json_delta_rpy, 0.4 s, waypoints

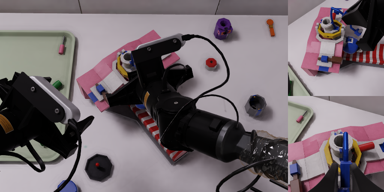R 337 17 206, 72 28 -63, 37 -93 1, 11. L 232 138 289, 63 -48 -61, -65 -75 -9, 97. Camera -28 -8 864, 43 2 -90, 2 -100 -1

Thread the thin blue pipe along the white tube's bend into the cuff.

{"right": {"position": {"x": 0.2, "y": -2.2, "z": -20.4}, "rotation": {"roll": -3.4, "pitch": 7.1, "yaw": 3.2}, "grip": 0.00}, "left": {"position": {"x": 0.1, "y": 0.0, "z": 0.1}, "grip": 0.99}}
